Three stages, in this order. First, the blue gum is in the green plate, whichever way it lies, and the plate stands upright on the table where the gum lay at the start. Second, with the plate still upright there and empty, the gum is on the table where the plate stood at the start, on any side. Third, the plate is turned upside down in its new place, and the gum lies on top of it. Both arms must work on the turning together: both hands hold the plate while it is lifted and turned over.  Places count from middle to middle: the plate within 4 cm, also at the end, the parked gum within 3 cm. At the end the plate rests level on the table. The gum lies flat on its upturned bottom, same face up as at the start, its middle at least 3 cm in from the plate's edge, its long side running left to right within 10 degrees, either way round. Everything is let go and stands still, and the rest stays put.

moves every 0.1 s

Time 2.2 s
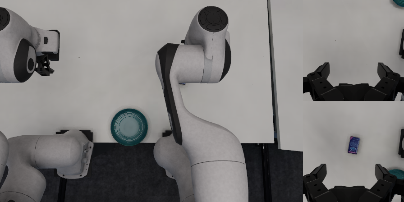C583 R542721316500600501498501400085e541640196 L417724315500600500501500400085e417639197

R500511500 L508511493496497499493
R499522499500502500500 L517521487493494498493
R499533499 L525531480489492497494
R498541499500503500500 L531539475486491496492
R498545498499504500500 L533542472485490495492
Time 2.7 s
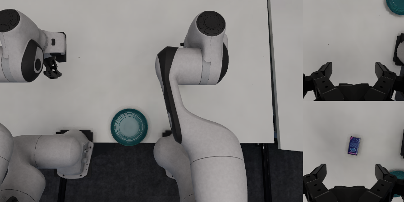C583 R542728316500600501497501400085e541639197 L422731311503600492508492401073e417638200

R497545498499505500500 L532541472485490495493
R497545499499505500495 L532540472485489495493
R497544499500505500495 L532539473486489496493
R497544499500505500500 L532539473486489496495
R497543498500505500500 L532539474486489496493
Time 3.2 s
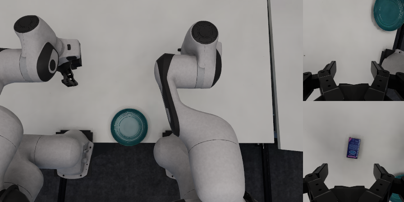C583 R542742315500600501493501400080e541637203 L433744302510597476518474405061e417635208

R497543498500505500500 L532540475486489496493
R497543498500505501500 L531541476487489496495
R497544498499505501500 L531542477487489496492
R497544498499505501500 L531542477487489496492
R497544498499505500500 L531542477487489497495
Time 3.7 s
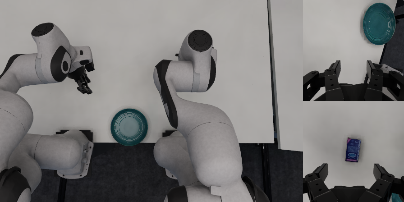C583 R541755315500600501490501401080e541634211 L444757294519591462527458413047e418632219

R497545499499505500495 L531541476487490497493
R497545498499505500495 L531542476487490497493
R497545498499505500500 L531541476487489497495
R498545498499505501500 L531542476487489497493
R498545498499505501500 L530542476487489498493
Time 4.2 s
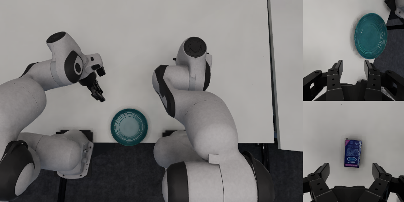C583 R541769315501600501486501401075e541631224 L455770286529583452534444424036e420631235

R498543497499505501500 L528540477487490498493
R498534497499504500500 L521532482490493499500
R498530498499504500500 L518528485491494499500
R498526498499503500500 L517523489493495498500
R498523499500503500500 L517520492494495498500
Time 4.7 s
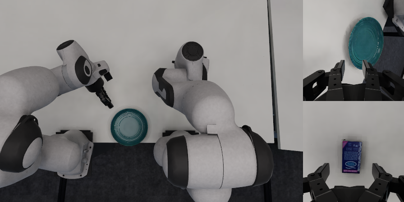C583 R540779314500600500483500401075e541631237 L461780279535576445539435435033e423633249

R499521499 L516518493495496498500
R499516499 L512514496497497499500
R499515498 L511513496497498499493
R499513498 L510512497498498499493
R499513499 L510512497498498498500
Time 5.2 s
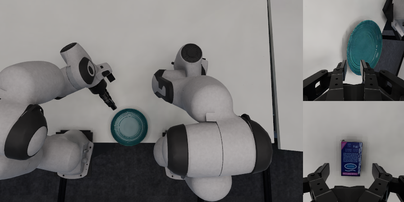C583 R540783314500600500483500402075e541631243 L464783277538573443541431440026e425634255

R499513499500503500500 L510512496498498498500
R500512499 L509511496
R500512498 L508510497
R500511499 L508510497499499499500
R499510499 L507508498
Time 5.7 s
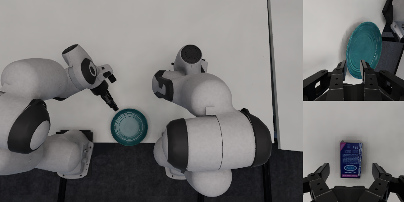C583 R540785314500600500481500402075e541632246 L466785276540571442541430442026e426635258

R499508499 L506507499
R499507499 L505506499
R499506500 L505506500
R499505500 L504505500
R500505499 L504505500
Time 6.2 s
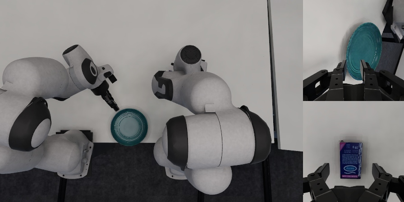C583 R540786314500600500481500402075e541632247 L467786276541571442541429442026e426636259

R500504499 L503504499
R500502500 L502503499
R500501500 L501502499
hold
hold
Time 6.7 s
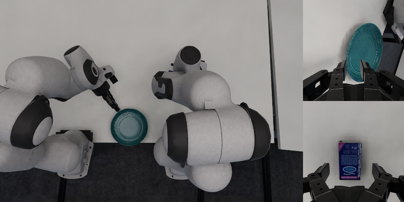C583 R540787313500600500480500402075e541632249 L468787276541571442541429442026e427636261

hold
hold
R498513502 L499510497
R495528504 L499522494
R495529503 L499522493
R496535501 L502523488
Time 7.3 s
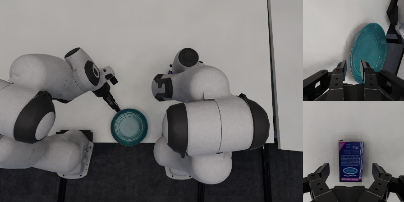C583 R539791314500600501480502402075e541634255 L468791275541571443541430442026e428638264

R498535502 L506521486
R500529503 L508517487
R502522503 L507514489
R503514503 L505510493499501500494
R502507504 L503506496499500500494
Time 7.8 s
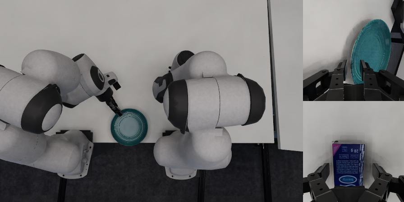C583 R538800314500600500480500402075e542638267 L470797271541570442541429442022e430641270

R501503504 L502504499
R501501503 L501502500
R501501502500500499460 L501501501500500500480
R502501502500501499460 L501500501501500500480
R501501501500501500460 L501500501501500500483
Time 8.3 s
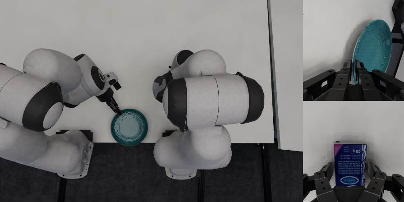C583 R538800314500600500480500402057e541639268 L470797271541570442541429443007e431641271

R501501501500500500460 L500500500500500500492
R501501500500500500460 L500500499500500500494
R501501500499500500460 L500500499500500500494
R501501500500500500460 L500500499500500500494
R501501500500500500460
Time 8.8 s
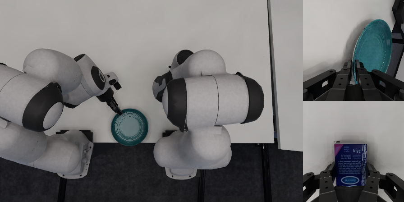C583 R538800315500600500480500402048e541638267 L470797271541571442541429442006e431641270

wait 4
R501490500 L499495499
R501478500 L499490499
R501466500499495500490 L499485499
R500457499499491500490 L499481499
R500454498500488500490 L499478498
R500457496500488500490 L498477497
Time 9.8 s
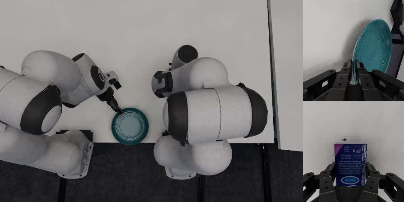C583 R538793317500600500486500401048e541635259 L471795272542571443540430441006e430640268

R500463493500488500490 L497479495
R500470490500489500490 L496481495
R500475488500490500490 L496483494
R499479487499491500490 L496484494498501502494
R498480486499492500490 L495485494497501502494
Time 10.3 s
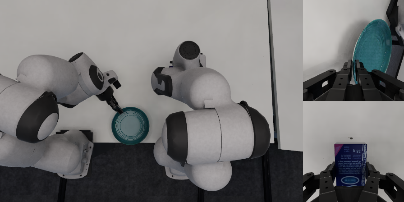C583 R539785318500600501498501400048e541632249 L471792272542571444540430441006e429638265

R498481487499493500490 L495486494497501502494
R498481488499493500490 L495486494498501502494
R497483488499494500490 L494487494498501502494
R497486488499495501490 L494488494498501501494
R497489488499497501490 L494489494498502501494
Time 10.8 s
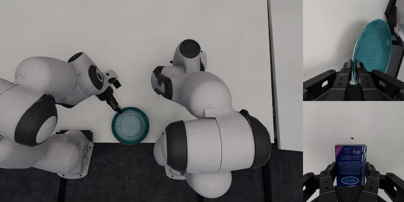C583 R539782318501600501504500400048e540632244 L471791272542571444541430441006e429637263

R497491488 L495489494497502501494
R497492488 L495490494497501502494
R497493488 L495490495497501502494
R498493490 L495491497
R499493494 L496493498
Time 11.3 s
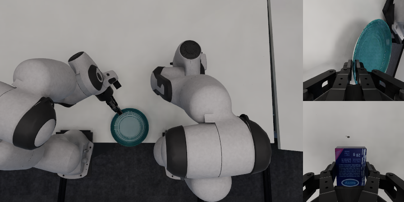C583 R539781315500600499505499400048e540631242 L471789270541571442541429442006e429637261

R499494497 L496496500
R499497500 L497499500
L498501501
hold
R500502501
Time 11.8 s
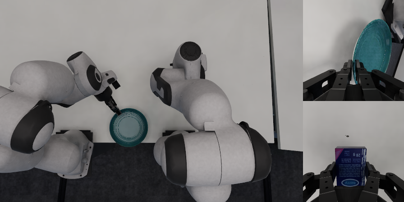C583 R538779314500600500506500400048e540631238 L470788270541571442541429443006e428636259

R500503501
R500503501
R500503501
R501502501
R501502501
R501502502
R501501502
R501500503
R501500504 L502501501
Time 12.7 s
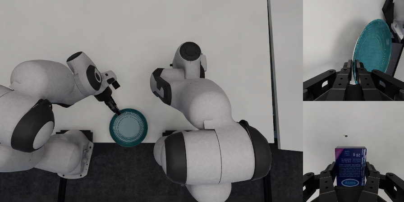C583 R538780314500600499506499400048e540631239 L470788270541570442542429443006e428636260

R501499504 L502500502
R501499503 L501500502
R500500502
hold
hold
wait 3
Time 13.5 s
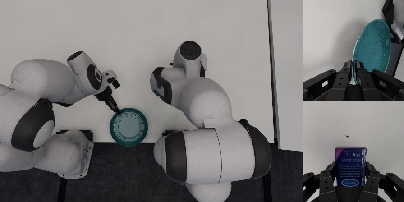C583 R538780315500600499505499400048e540631239 L470789271541570442541429443006e428636260

R501499500501494500490 L511500510500495500494
R502499500501489500490 L522500520500490500494
R503499500501485500490 L531500529500486500494
R504499499500483500490 L538501534500483500494
R505499499500482500490 L540502536500482501494
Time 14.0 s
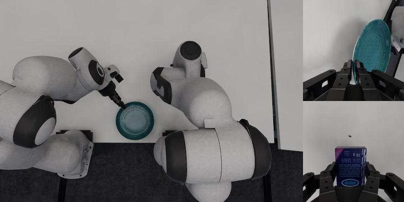C583 R539780315500600500518500402047e540631239 L477787278548570446545428447006e429637262

R506498499500482500490 L539503535500482501494
R506498499500481499490 L539505536500481502494
R505498499500480499490 L539505536500481502494
R504498499500480499490 L538506535500481503494
R504497499500480500490 L539506535500481503494
